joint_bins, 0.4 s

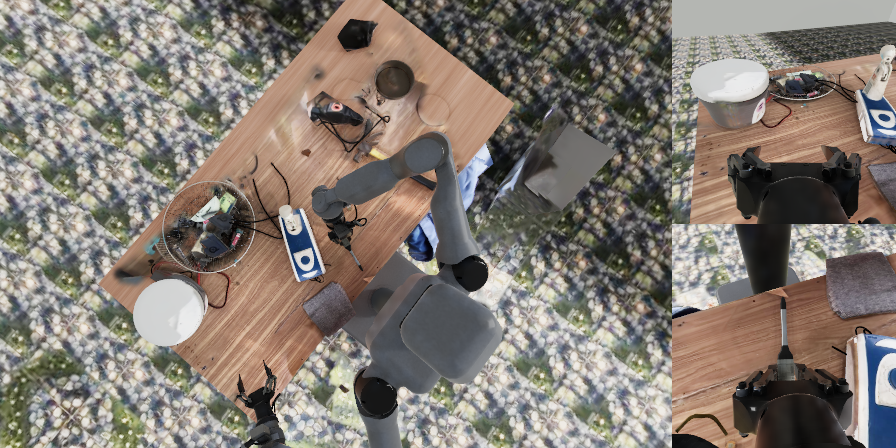R joints -130 -57 77 102 29 21 -61, 310 -83 52, -40 15 -91, 36 93 0, 23. L joints 136 -50 -109 -123 -56 32 47, 299 439 200, 75 -32 -58, -38 -92 2, 88. Camera 294 2 1487, 6 -8 -99, -79 -62 0

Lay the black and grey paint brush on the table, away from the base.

133 145 121 136 126 124 129 0 146 137 123 118 110 126 108 255
